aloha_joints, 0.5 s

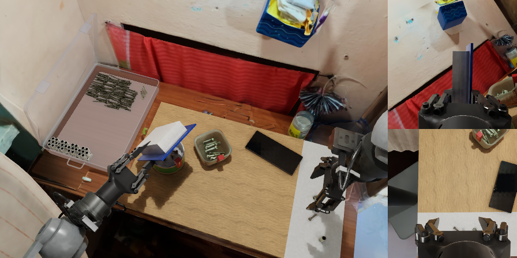R joints -60 -78 6 129 96 -9 -45, 288 -301 183, 9 15 -99, 84 -54 -1, 79. L joints 38 -33 13 -114 -17 -6 8, 500 29 179, 59 -81 0, -66 -47 -58, 34. Camera 123 27 896, 49 -14 -86, -27 -96 0
[0.670, -0.568, 0.227, -1.988, -0.298, -0.113, 0.135, 0.38, -1.050, -1.368, 0.107, 2.254, 1.684, -0.155, -0.789, 0.89]

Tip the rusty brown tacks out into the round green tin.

[0.679, -0.558, 0.247, -2.028, -0.179, -0.105, 0.086, 0.00, -1.050, -1.368, 0.107, 2.254, 1.684, -0.155, -0.789, 0.90]
